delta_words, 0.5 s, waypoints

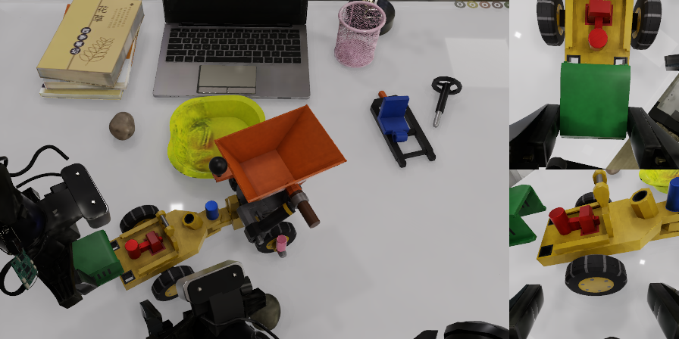R -95 677 253, -56 49 67, 83 28 49, 89. L -231 618 277, 18 98 11, 51 1 -86, 54. Camera 726, 0 83 56, 100 0 0

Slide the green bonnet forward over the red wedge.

R left 15 down 15 away 19 tipaway 0 open 1 L right 0 close 41
